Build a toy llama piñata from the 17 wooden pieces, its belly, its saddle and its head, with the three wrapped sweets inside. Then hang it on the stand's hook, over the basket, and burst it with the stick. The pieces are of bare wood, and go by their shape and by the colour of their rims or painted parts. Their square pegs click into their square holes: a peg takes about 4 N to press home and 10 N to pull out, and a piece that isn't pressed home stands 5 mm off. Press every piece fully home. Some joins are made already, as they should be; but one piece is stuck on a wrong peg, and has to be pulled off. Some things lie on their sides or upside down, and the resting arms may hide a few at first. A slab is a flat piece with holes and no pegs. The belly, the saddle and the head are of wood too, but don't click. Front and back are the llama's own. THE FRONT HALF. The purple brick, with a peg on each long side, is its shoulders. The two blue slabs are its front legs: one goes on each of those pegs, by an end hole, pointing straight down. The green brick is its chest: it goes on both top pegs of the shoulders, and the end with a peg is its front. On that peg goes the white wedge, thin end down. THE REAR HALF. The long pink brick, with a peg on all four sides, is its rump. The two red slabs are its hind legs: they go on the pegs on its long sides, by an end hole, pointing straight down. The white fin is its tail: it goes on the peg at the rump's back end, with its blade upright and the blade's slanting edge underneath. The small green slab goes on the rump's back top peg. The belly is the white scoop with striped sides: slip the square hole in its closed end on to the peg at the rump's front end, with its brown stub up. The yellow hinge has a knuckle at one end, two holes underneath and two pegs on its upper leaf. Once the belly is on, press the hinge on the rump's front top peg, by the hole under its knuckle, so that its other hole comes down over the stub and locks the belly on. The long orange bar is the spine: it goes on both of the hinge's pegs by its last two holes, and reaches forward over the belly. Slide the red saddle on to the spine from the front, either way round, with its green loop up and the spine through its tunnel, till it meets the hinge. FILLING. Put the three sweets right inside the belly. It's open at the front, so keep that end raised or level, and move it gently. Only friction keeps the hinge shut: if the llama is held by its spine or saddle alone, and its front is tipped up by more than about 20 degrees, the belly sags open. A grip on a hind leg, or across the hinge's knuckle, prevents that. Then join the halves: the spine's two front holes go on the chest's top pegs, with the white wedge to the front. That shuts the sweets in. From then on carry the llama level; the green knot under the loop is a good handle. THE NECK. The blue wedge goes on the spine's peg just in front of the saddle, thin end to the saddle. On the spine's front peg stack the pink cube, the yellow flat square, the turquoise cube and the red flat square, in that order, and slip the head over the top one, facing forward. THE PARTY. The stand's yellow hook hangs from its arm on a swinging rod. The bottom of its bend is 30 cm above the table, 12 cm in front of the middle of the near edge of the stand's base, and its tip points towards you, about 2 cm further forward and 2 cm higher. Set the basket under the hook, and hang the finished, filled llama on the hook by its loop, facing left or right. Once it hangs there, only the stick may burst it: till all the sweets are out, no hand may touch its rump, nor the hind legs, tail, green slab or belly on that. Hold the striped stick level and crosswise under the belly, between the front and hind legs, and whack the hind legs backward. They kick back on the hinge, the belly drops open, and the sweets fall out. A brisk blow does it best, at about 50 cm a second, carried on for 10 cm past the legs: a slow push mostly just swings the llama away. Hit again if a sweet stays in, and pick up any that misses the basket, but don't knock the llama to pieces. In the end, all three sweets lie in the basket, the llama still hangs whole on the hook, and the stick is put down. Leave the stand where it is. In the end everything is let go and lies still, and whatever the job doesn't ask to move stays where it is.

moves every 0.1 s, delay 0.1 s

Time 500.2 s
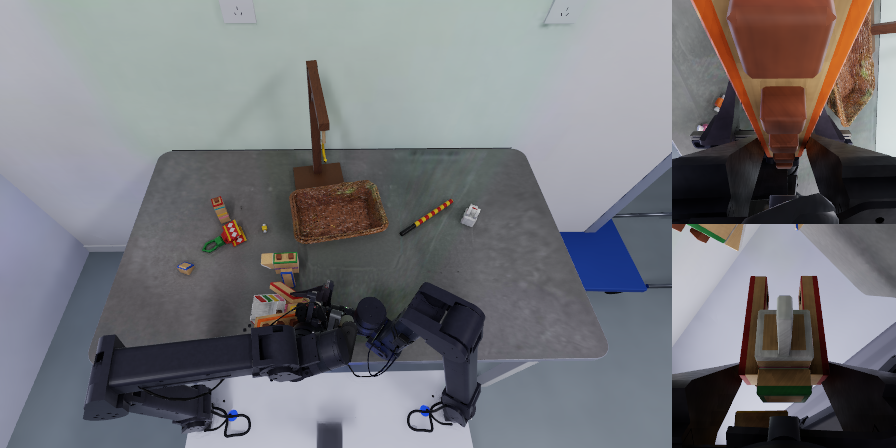C556 R473697319402489517480564426063 L486687313512573568519431570031

R507505514498507499490 L488503500499500506490
R507505514498507499490 L489503499499501506490
R507505514498507499490 L489503498500501506490
R506506514498507499490 L489502499500500506490
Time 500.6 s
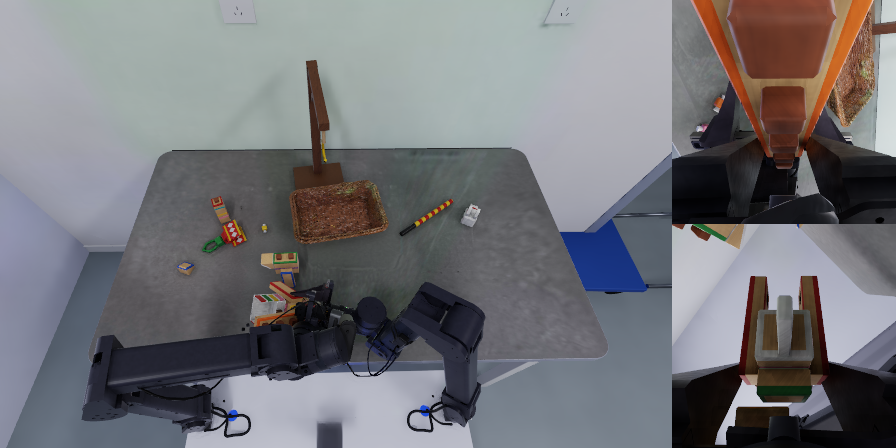C556 R473696319402489517480564426063 L486687314512573567519432570031

R506506514498507499490 L489503499500500507490
R507506514498507498490 L488503499500500507490
R507506514498507498490 L488502499500500506490
R506506514498507498490 L488502499500500506490
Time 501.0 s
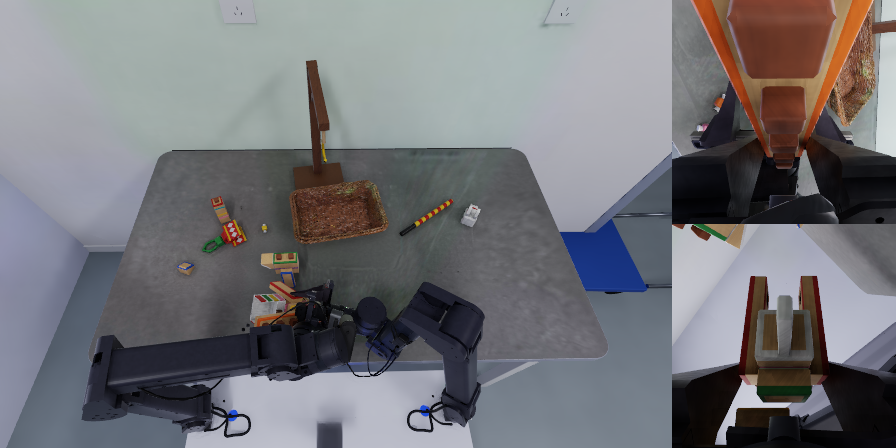C556 R473696319402488517480564426063 L486687314512573567519432570031

R506507514498507498490 L488502499500500506490
R506507514498507498490 L488503499500500506490
R506507514498507498490 L488503499500500506490
R506507514498507498490 L491502500500500506490
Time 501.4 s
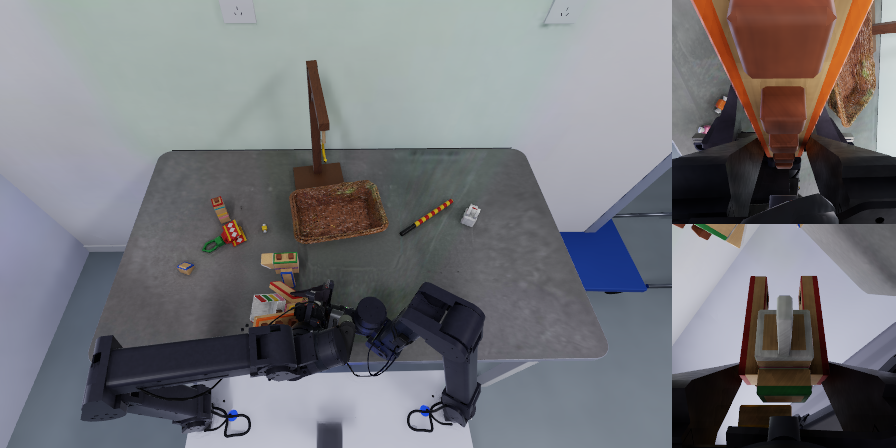C556 R473696319402488517480564426063 L486687313512573567520432570031

R506506514498507498490 L492502500500500505490
R505506511498505499490 L492502500500500505490
R503504507499503499490 L492501500500500505490
R503502505 L492501500500500504490
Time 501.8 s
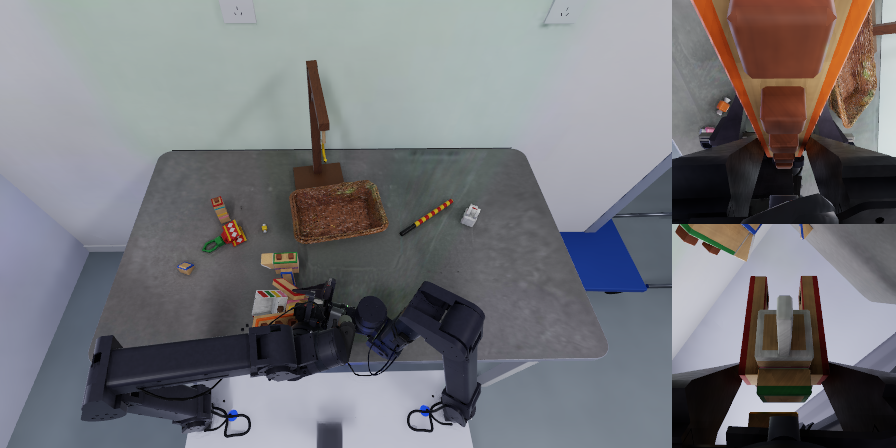C556 R473698321403490521478563426063 L485687313511573567520432571031

R503501504 L492502500500500504490
R503501504 L493502500500500504490
R503501504 L493502500500500504490
R502501505 L493502500500500504490
R502502505 L493502500500500504490
R502502505 L493502500500500505490
R502502505 L494501500500500504490
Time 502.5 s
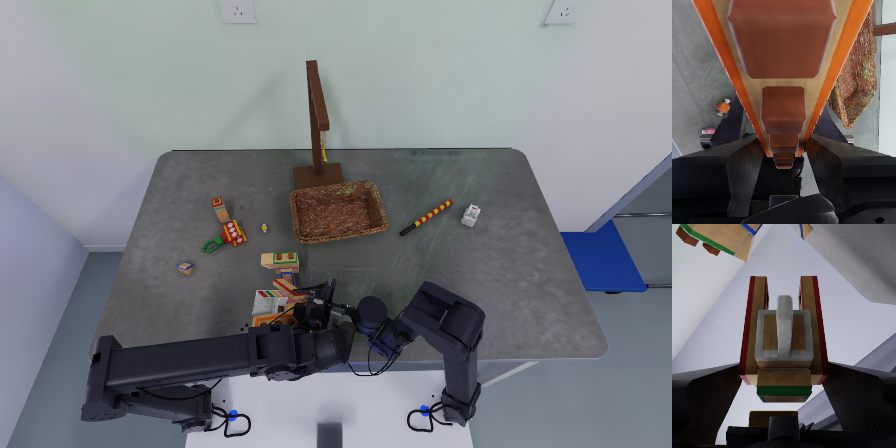C556 R474697321403490521478563426063 L485687313511573567521432571031

R502501505 L496501500
R502501505 L497500500
R502501503 L497500501
R502501503 L497500501
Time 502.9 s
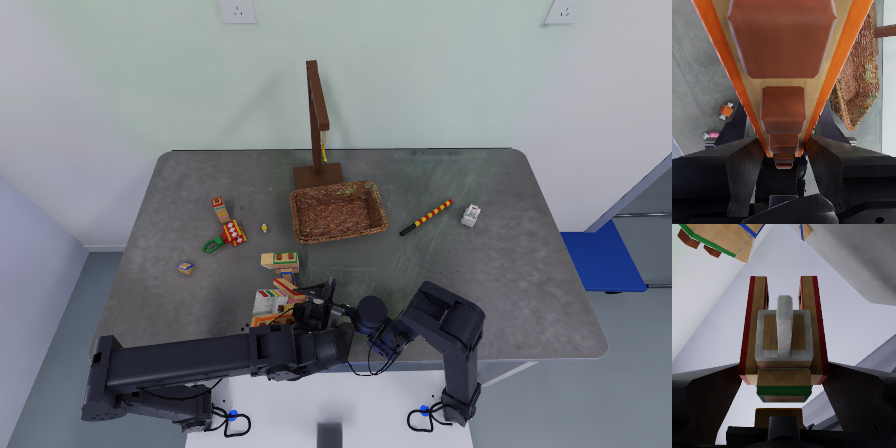C556 R474698321403490521477563426063 L484688313509574567522433571031

R502501503 L497500500
R502501503 L497500500
R502501503 L497500500
R502500503 L497500500
R501500502 L497500500
L497500500
L498500500
hold
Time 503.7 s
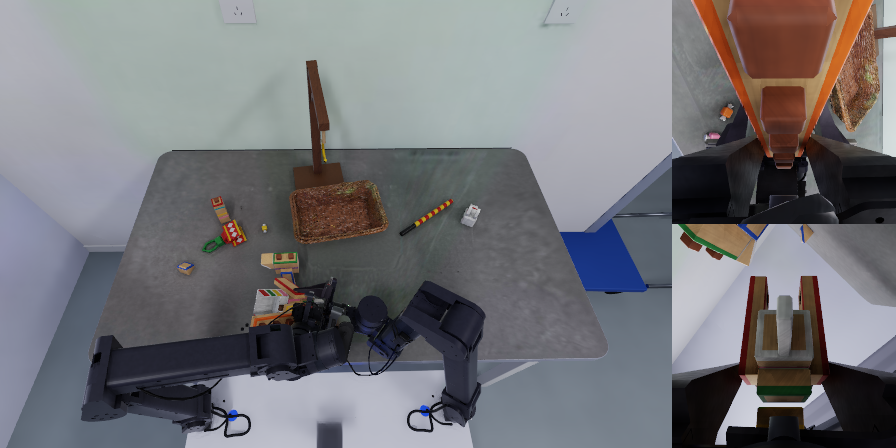C556 R474698322403490522477563426063 L484688313509574567522433571031

hold
hold
hold
hold
hold
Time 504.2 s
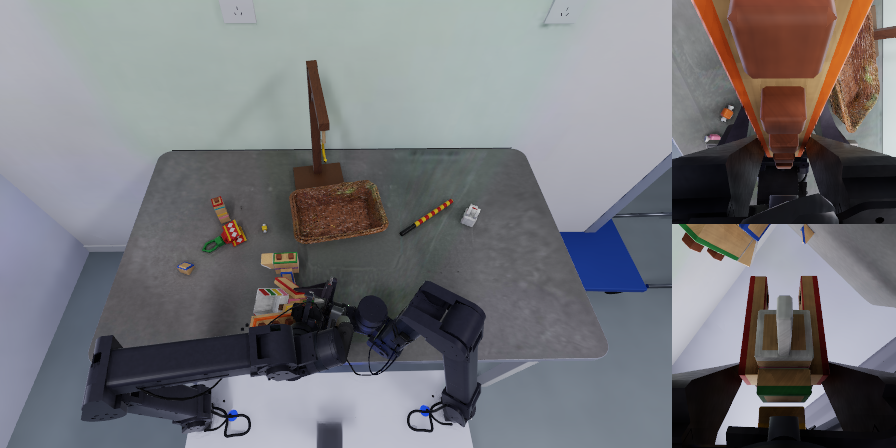C556 R474698322403490522477563426063 L483688313509574567523433571031

L498499498501500501490
L496499496501500502490
L496500499
L496501502
L497500502
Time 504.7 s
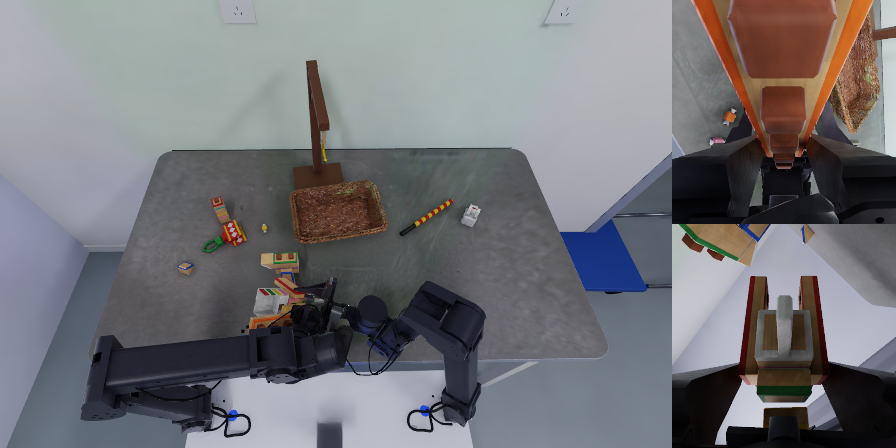C556 R474698322403490522477563426063 L482688313507573568524433570031

hold
hold
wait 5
L501501501
L502502501500500499490
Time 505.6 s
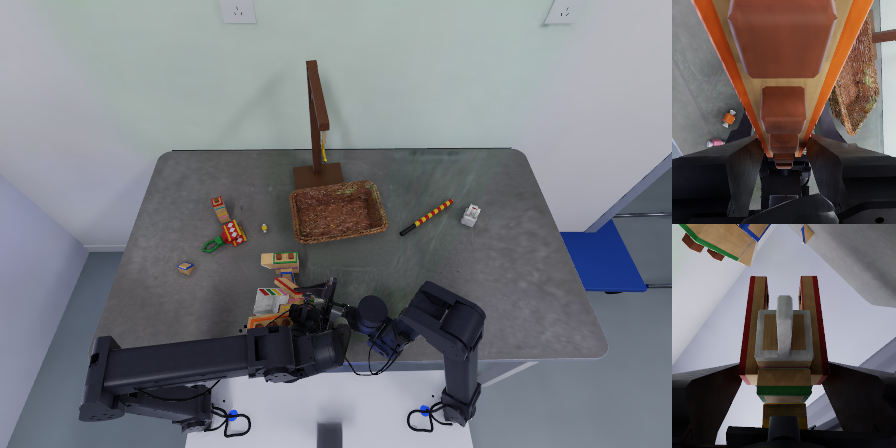C556 R474698322403490522477563426063 L482688313507573568524433570031

L502502501
hold
L500501501
L499501501
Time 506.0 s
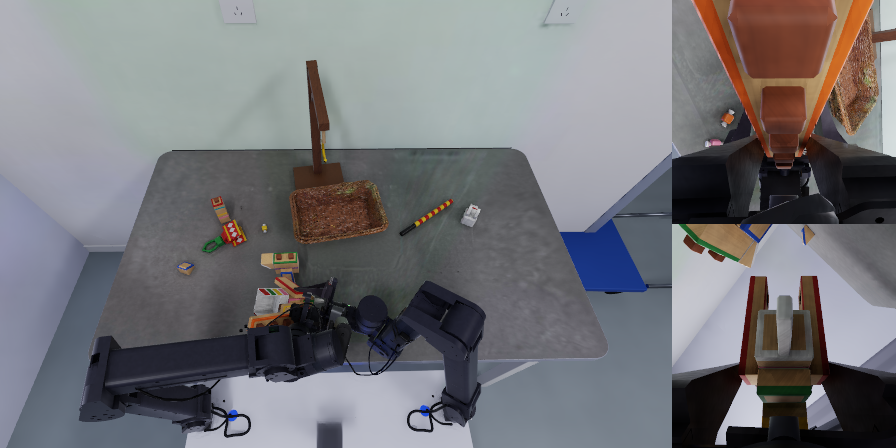C556 R474698322403491523476563426063 L482688313508573568523432570031

L499501501
L499502501
L499502501
L499502501
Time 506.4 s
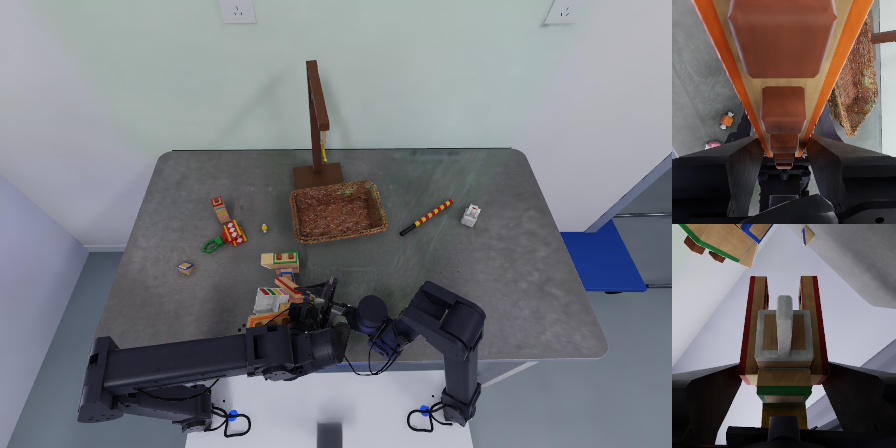C556 R474698322403491523476563426063 L481689314507573568523432570031

L499502501
L499502500
hold
hold
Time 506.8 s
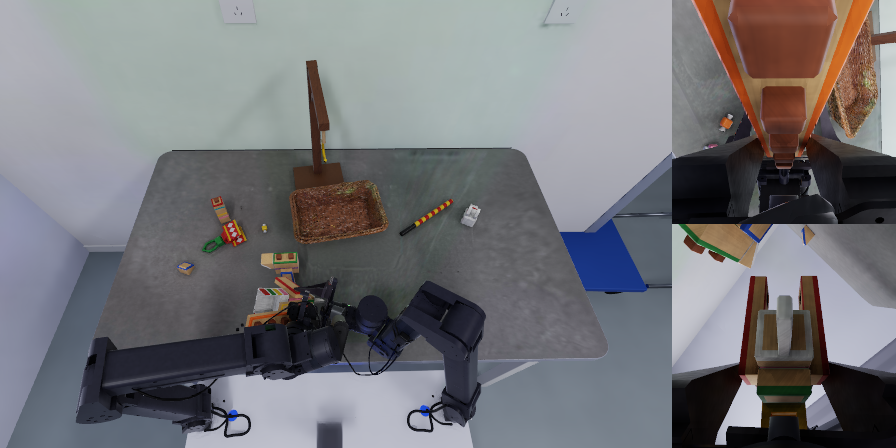C556 R474698322403491523476563426063 L481689315507573568523432570031

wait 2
R499496497501498502490 L495503503499499502490
R499492494502497503490 L490504506499498504490
R498489491503496504490 L486505508500498505490
R498486489504495505490 L481506510501497507490
